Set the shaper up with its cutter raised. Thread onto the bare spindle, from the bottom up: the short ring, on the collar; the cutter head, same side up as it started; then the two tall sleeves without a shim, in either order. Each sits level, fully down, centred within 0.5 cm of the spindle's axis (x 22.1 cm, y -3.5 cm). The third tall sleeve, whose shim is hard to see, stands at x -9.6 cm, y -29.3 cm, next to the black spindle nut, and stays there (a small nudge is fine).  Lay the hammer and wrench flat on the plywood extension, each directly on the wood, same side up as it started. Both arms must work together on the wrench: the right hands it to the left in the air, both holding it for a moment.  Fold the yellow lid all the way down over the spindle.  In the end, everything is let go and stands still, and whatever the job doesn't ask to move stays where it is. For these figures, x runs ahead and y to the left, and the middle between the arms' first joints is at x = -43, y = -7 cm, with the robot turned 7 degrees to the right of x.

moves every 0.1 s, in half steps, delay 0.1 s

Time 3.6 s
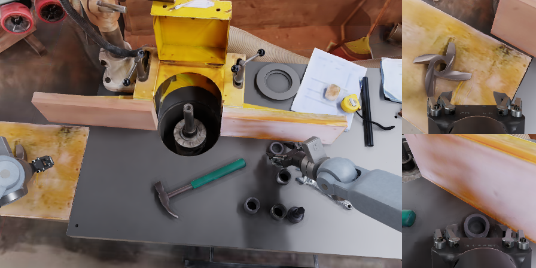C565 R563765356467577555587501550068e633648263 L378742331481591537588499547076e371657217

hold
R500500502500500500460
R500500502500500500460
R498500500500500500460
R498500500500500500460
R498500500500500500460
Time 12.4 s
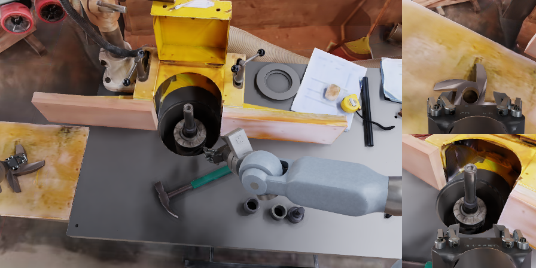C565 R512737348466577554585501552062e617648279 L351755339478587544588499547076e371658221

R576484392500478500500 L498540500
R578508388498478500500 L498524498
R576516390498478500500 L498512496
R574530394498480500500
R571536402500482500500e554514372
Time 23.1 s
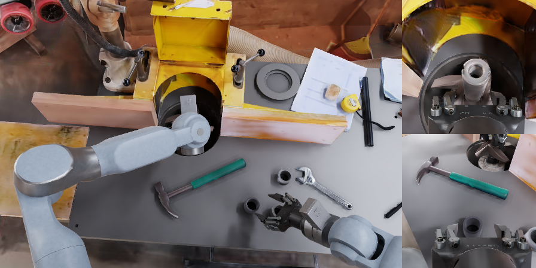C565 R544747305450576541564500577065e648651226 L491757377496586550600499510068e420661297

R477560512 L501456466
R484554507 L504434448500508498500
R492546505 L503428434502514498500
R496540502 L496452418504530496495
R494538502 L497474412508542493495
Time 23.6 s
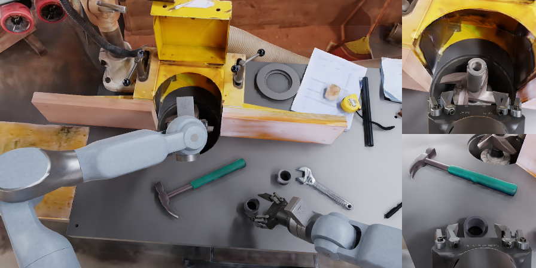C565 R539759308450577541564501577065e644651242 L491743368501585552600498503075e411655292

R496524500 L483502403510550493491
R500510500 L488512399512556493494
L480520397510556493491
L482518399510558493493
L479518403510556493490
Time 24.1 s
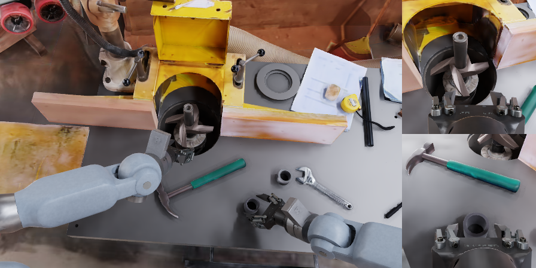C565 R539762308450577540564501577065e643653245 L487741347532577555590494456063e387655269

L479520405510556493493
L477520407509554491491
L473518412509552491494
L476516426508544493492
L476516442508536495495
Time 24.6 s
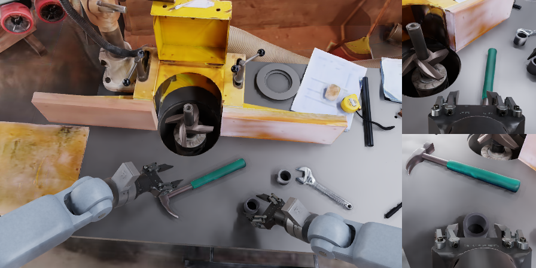C565 R539762308450577540564501577065e643653246 L483744325562568539556497417051e374657242

L483512457506528496495
L483512467502518498500
L491508483500508500500
L493508492
L496506496
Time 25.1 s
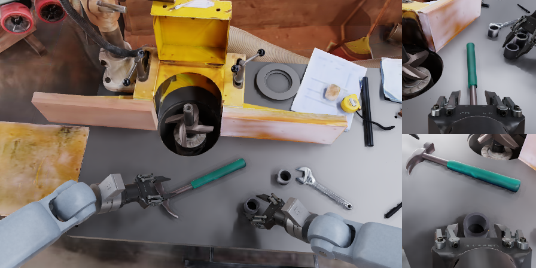C565 R539763308450577540564501577065e643653246 L480745317570565530539500408045e372658234

L496506496
L496506498
L498506498
L498504498
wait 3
R500500500500500500460
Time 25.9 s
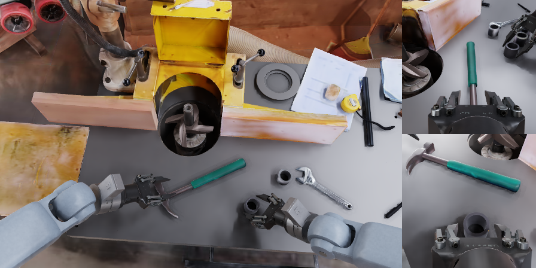C565 R539763308450577540564501577065e643653246 L479746317570565530539499408045e372658234

R500500500500500500460
R500500500500500500460
R500500500500500500460
R500500500500500500460
R500500500500500500460
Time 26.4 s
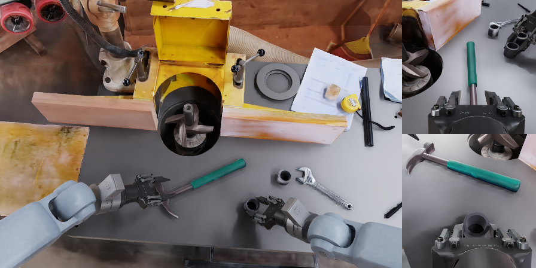C565 R539763308450577540564501577044e643652245 L479746317570565529539499408045e372658234

R500474500
R500450500
R487424513502504502490
R478414526504504502490
R460422551504508502490
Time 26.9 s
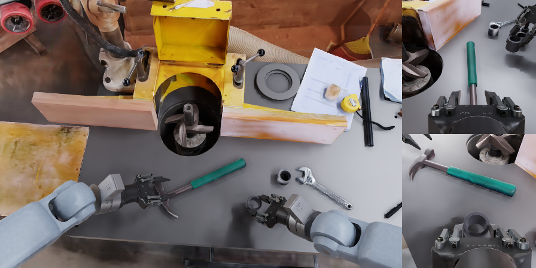C565 R539754309452578540565502576044e643650244 L479746317570565529539499408045e372658234

R447436570504514502490
R433442589504516500490
R427444602504518500490
R422442608504518502490
R424442608504520502490
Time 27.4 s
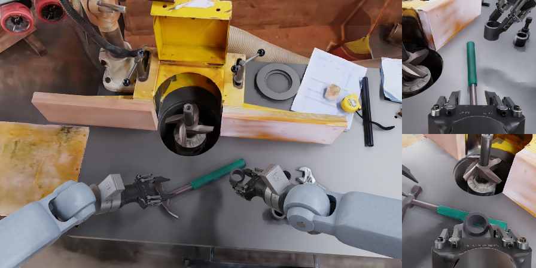C565 R522739329458578547576502565044e630644264 L479746317570565529539499408045e372658234

R426442608504520500490
R424442608504520500490
R426440610504522502490
R426440612504522502490
R432454611504520502490e404480555
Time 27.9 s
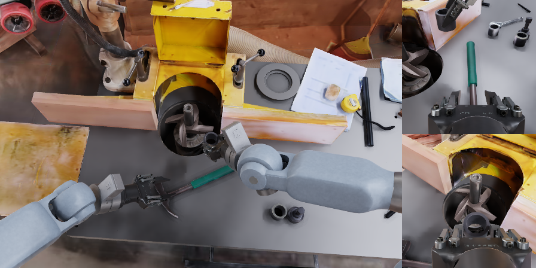C565 R504728354468578554587501550044e609641284 L479746317570565529539499408045e372658234

R438464609504516502490e405486547
R453482600502514500490
R461492591502512500490
R471500568502510502490
R478500550500506502490
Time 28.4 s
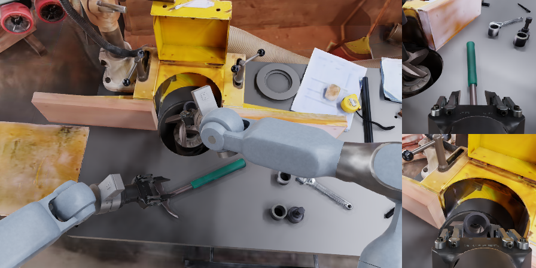C565 R491726375474577558591500541044e590640293 L479746317570565529539499408045e372658234

R490498527
R495492512
R498492504
R496492502
R496492500
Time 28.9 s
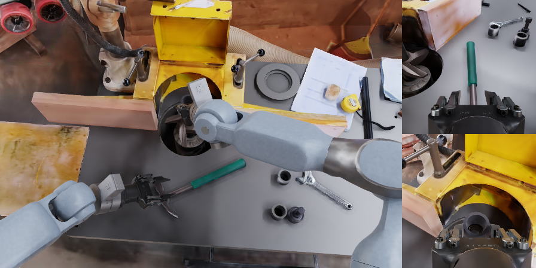C565 R490726379475577558592500540044e586641295 L479746317570565529539499408045e372658234

R496492500
R496494500
R498496500
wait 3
R502504500
R502512500
R502514498
R502516498
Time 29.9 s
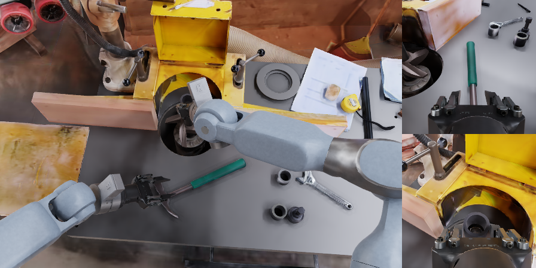C565 R490726379474577559592501539044e586642295 L479746317570565529539499408045e372658234

R502516498
R504518498
R504516498
R502516498
R502534498
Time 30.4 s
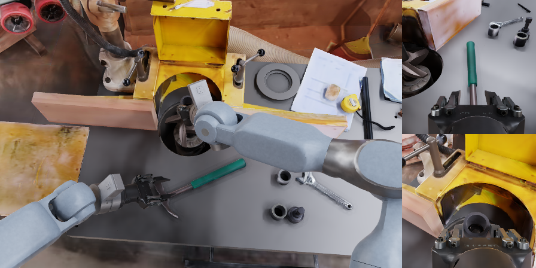C565 R490728379474577559592501539044e586643295 L479746317570565529539499408045e372658234

R502552498e500538506
R504564496e500546506
R500558498
R500552500
R502552498
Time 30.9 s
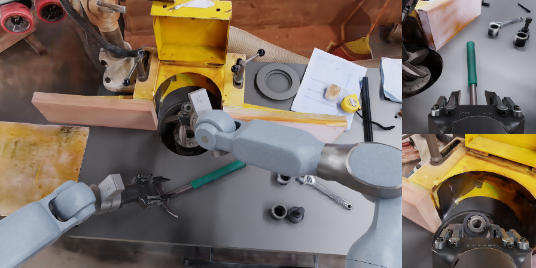C565 R490740379474577559592501539045e586651296 L479746317570565529539499408045e372658234

R502540498
R502532498e502532500
R502528500e504534500
R502528498
R500520500
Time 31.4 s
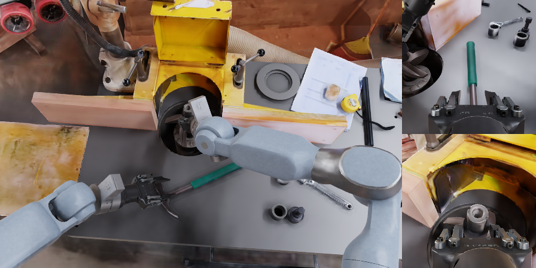C565 R490747378474577558592501539045e585657297 L479746317570565529539499408045e372658234

R500518500
R500516500
R502518500
R502518498e502520500
R502520498e502520498
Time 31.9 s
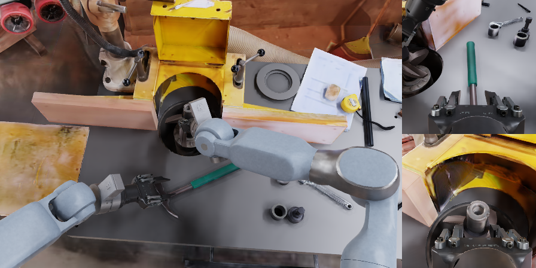C565 R490750379474577559592501539045e585659297 L479746317570565529539499408045e372658234

R502514498
R500506500
hold
hold
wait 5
R502500500500500500516 L514518503
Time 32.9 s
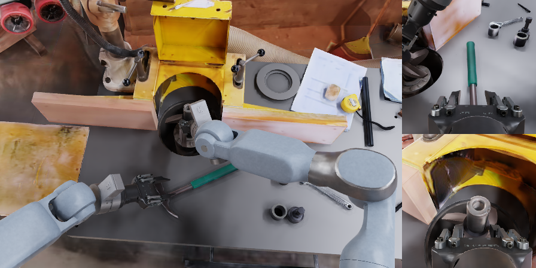C565 R490752378474577558592501539045e585661296 L479746317570565529539499408045e372658235

R502500500500500500516 L527536508500498500500
R509480483500500500515 L537552507500498500500
R514460469500500500505 L537556509500496500500
R522440450 L529554506
R527434438500496502500 L520546504
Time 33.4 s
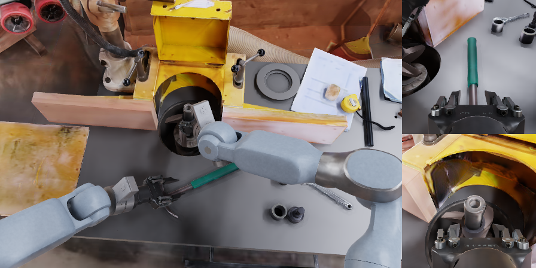C565 R493747375475577559592500539059e590658295 L486756319570565532542500409045e375659246

R547448434500490502500 L510538505
R563464433500484500500 L508534503
R591492433500478498500 L502520502
R605512430498474498500 L500508500
R619522429496474498500
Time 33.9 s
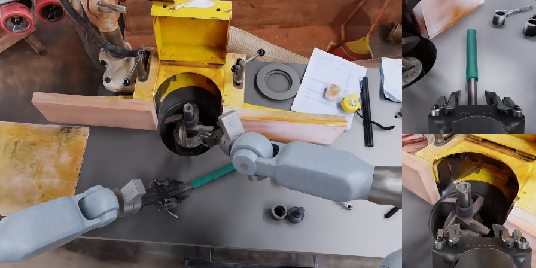C565 R509737361467576556586501550059e612650283 L488763320569565531542499409045e378661254

R617518431498474498500 Le505490510
R619518433498474498500 Le505490510
R617520431498474500500e580476390
R619518433498476500505e568478389
R621516435498476498505
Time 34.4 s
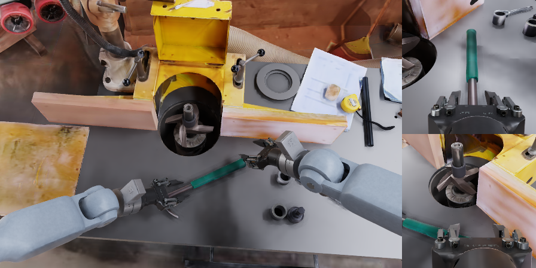C565 R538741345454576546571500570060e636647257 L489763320569565531542499409045e378660254

R618514439498476498500
R616516443498476500500
R603514454500482500500
R591512463500486500500
R562508471500488500500
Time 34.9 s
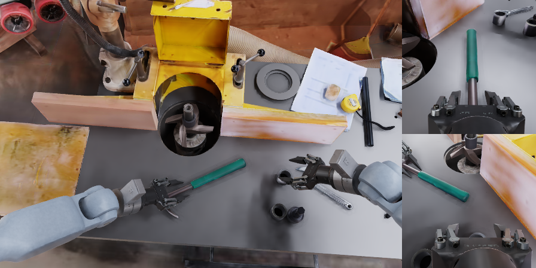C565 R567744329445577533552500585064e647648233 L489763320569565531542499409045e378659255

R551508480498494500500
R525504488
R512502497
hold
hold
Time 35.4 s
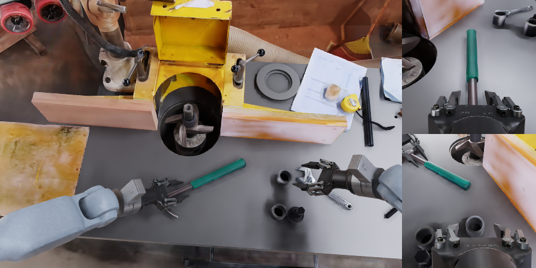C565 R573745327444577531550501587064e648649227 L489763320569565531542499409045e378659255

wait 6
L500500500500500500460
L500500500500500500460
L500500500500500500464
L502500500500500500483
L502500500500500500483
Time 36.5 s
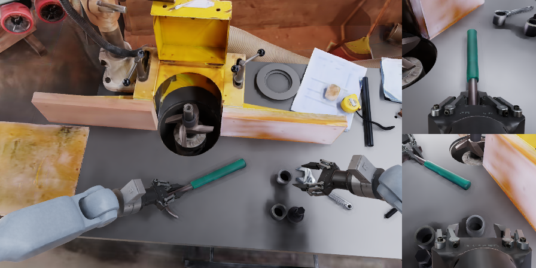C565 R573745326444577531550501587064e648649227 L489763320569565532542499409017e378659254

L500500500500500500483
L500474498
L498448498
L486434503502498498490
L477434508504496496490
L434458509502492496490
L408476509504488498490
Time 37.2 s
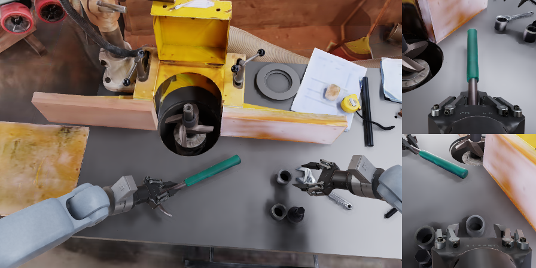C565 R573745326444577531550501587064e648649227 L481754319569565532544498410017e374658241

L379488513504484500490
L369490512502482498490
L361490517502482498490
L359490519504482500490
L359488519504482500490
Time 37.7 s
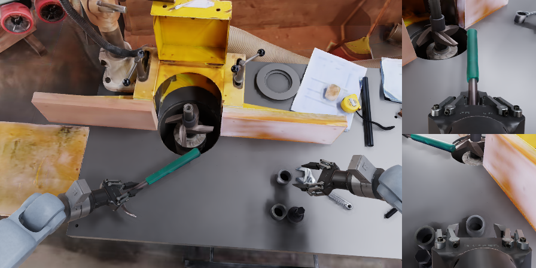C565 R573745326444577531550501587064e648649227 L448754320563565542557498418017e371659217

L359490517504482500490
L357490519504482500490
L355490519504480500490
L353490517504480502490
L353490515504480502490
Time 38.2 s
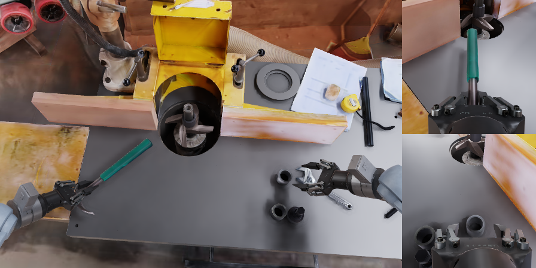C565 R573745326444577531550501587064e648649227 L416754321557565550568498426017e372661205

L355490517504482500490
L353490517504482500490
L349492515502480500490
L351494513502480500490
L359496513502482502490
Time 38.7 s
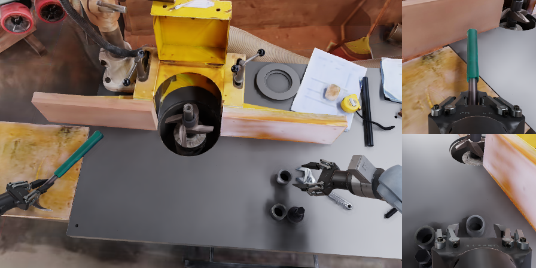C565 R573745326444577531550501587064e648649227 L378754323548565559579498439017e372661206

L367494512502484502490
L392502510502486502490
L413512511502488502490
L450528506502494500490
L472540504
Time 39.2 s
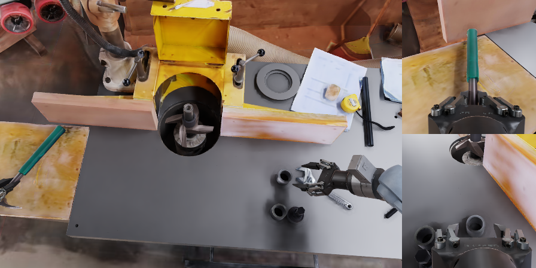C565 R573745326444577531550501587064e648649227 L355757325541564564585498447017e371660216

L488538499
L492530501
L494512502
L496500504
hold
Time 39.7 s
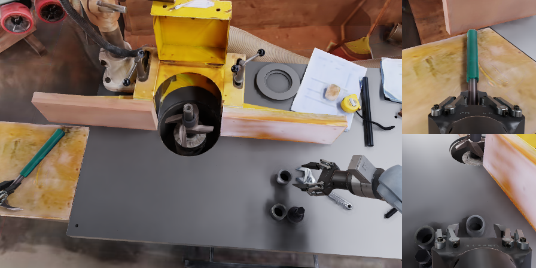C565 R573745326444577531550501587064e648649228 L354763325541564565585499447017e371659225

hold
R489522509 L498500500500498500528
R477542516 L498500500500498500528
R477556514 L491478487500500500525
R481558513 L486456473500500500509
R487552509 L484436471502500500500
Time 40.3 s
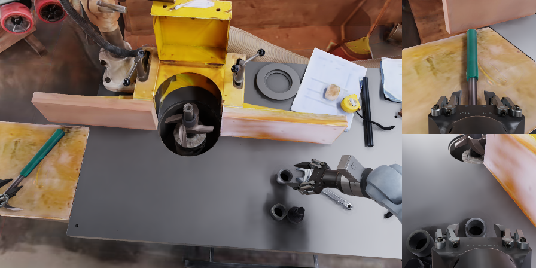C565 R569752329444576532550501587064e646649235 L352761323541565564585499447043e371659221

R492546505 L496428472
R496540504 L523436488502508500500
R496538504 L546450497502510500500
R500522504 L589460511500518502500
R502510502 L615468513498524502500
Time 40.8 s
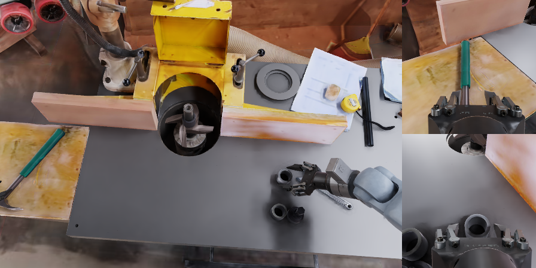C565 R566762330444577531550501587064e644650242 L357747318543567561581500442044e372662205

R502502502 L638468522498528502500
L640468519496528504500
L642468517496528504500
L642466519498530504500
L642468517496530504500
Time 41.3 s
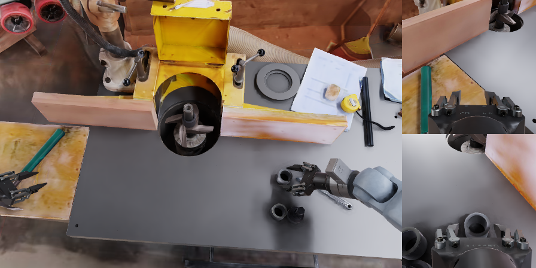C565 R566762331444577531550501587064e644651243 L386740322553570549568500426044e372661203

L642466517496528504500
L640468515496528502500
L634468516498528504500
L613472513498524504500
L599474511498520502500
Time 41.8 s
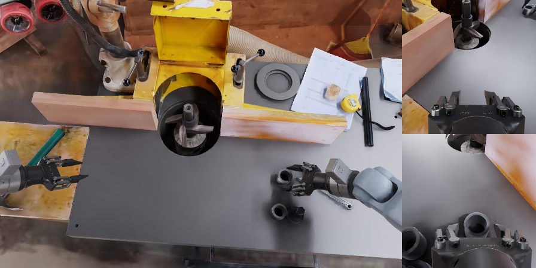C565 R566763331444577531550501587064e644651243 L419732327560573533549500413044e371660213

L571484509498514502500
L555486506498512502500
L526492502
L512496501
hold
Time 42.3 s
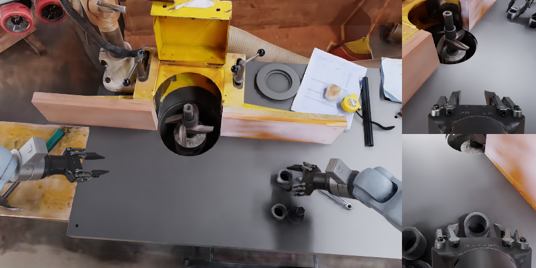C565 R566763331444577531550501587064e644651243 L433729328561575526539499408044e371659221

hold
R500500500500500500460
R500500500500500500460
R500500500500500500460
R500500500500500500460
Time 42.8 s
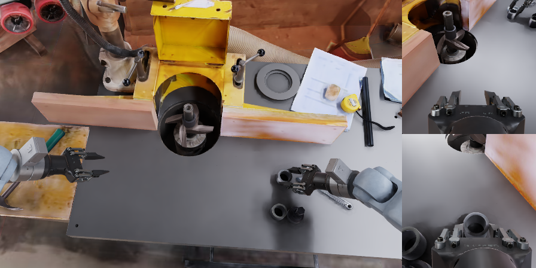C565 R566763331444577531550501587044e644651243 L433729329561575526540499408044e371659221

R500500500500500500460
R500500500500500500460
R500474500
R500446500
R483422511502502500490
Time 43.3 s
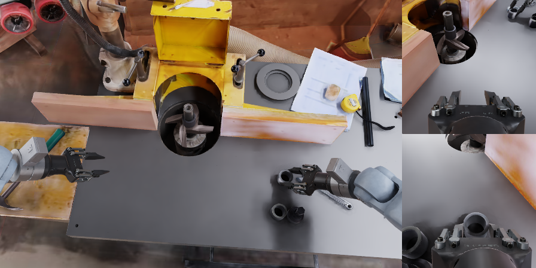C565 R567759330445578531550502586044e644650242 L433729329561575526540499408044e371659221

R467416521504504502490
R436424535504510502490
R419440546502518502490
R390442552502520502490
R382444557502524500490
